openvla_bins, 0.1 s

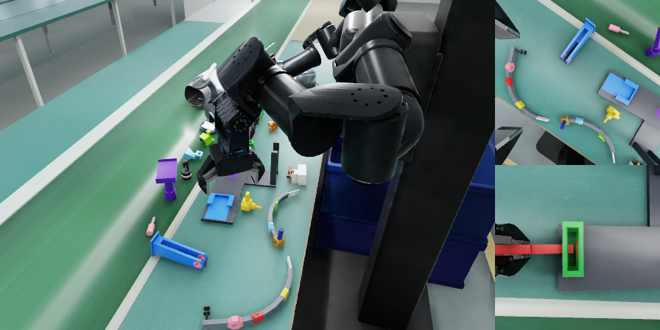R 3 -120 1507, -3 91 41, -99 -9 13, 12. L -38 58 835, -4 76 65, 94 -20 28, 107. Camera 788, 0 -82 -57

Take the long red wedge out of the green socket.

128 127 130 128 128 128 0 128 128 128 128 128 128 255
